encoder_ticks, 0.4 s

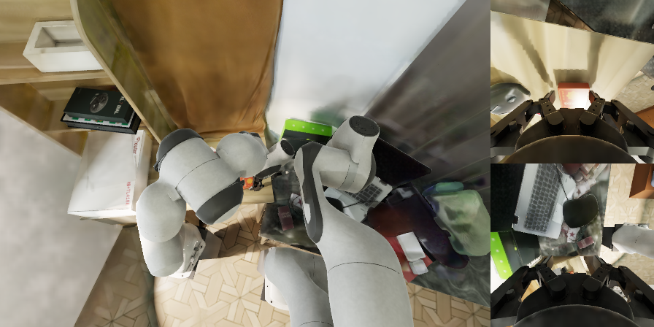R joints 0 -39 -1 -154 0 113 45, 323 -235 288, -4 1 -100, -100 2 4, 85. L joints -54 21 16 -137 7 134 -27, 335 21 17, -20 38 -90, -87 -49 -1, 73. Camera -3 -39 1055, 37 9 -92, 25 -97 1
2048,1600,2040,292,2047,3329,2565,85,1434,2288,2235,490,2123,3572,1737,73

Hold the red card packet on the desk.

2048,1600,2040,292,2047,3329,2565,85,1440,2282,2230,487,2111,3571,1744,73
